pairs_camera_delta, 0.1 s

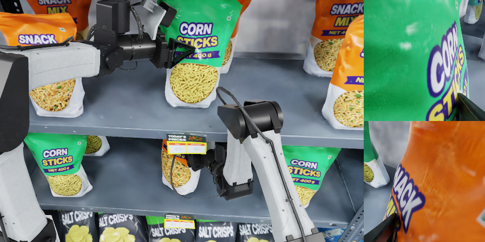R 27 74 1011, -56 -37 74, 83 -32 46, 53. L 3 -185 767, 85 -18 49, 50 57 -66, 60. Camera 551, 0 -74 -67

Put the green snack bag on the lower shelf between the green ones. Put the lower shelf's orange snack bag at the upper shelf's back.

R: position x=+3 y=+7 z=-7 rotation rx=-4.2 ry=-5.0 rz=+1.9 grip=-38 | L: grip=-38
